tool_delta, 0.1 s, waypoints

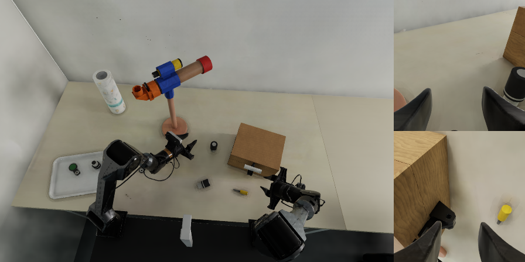R 290 917 259, -35 80 49, -34 38 -86, 36. L -26 944 477, 67 29 68, 73 -6 -69, 49. Camera 1021, 1 88 48, 100 -1 0

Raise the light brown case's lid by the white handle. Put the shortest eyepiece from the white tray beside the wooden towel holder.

R485485491514505492501 L498471487516499494501
